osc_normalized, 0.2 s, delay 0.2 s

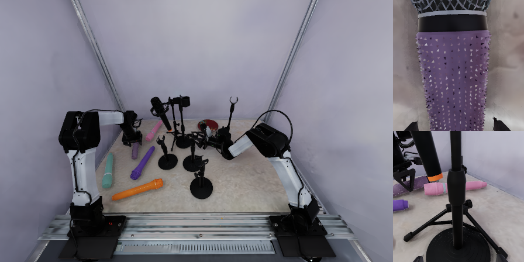R 444 8 98, 49 87 -5, 87 -49 1, 57. L 447 399 28, 17 6 -98, 21 -98 -2, 58. Camera -167 3 662, 76 0 -65, 0 -100 0

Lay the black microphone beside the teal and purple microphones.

[0.000, 0.000, 0.000, 0.000, 0.000, 0.000, -0.22, -0.049, -0.063, 0.197, -0.029, -0.217, -0.051, -0.25]
